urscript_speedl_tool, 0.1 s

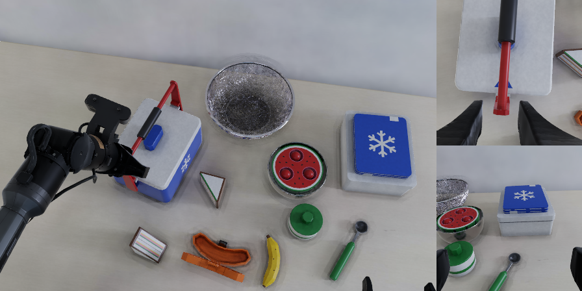R 305 769 128, 7 25 96, 100 5 -8, 100. L -187 743 361, 16 91 38, 92 1 -39, 30. Camera 963, 0 89 46, 100 0 0

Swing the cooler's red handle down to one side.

speedl(in_tool([0.000, 0.000, 0.000, 0.00, 0.00, 0.00]), a=5) # right
rq_move(0) # right
speedl(in_tool([0.036, -0.002, 0.011, -0.02, -0.10, 0.06]), a=5) # left
rq_move(178) # left
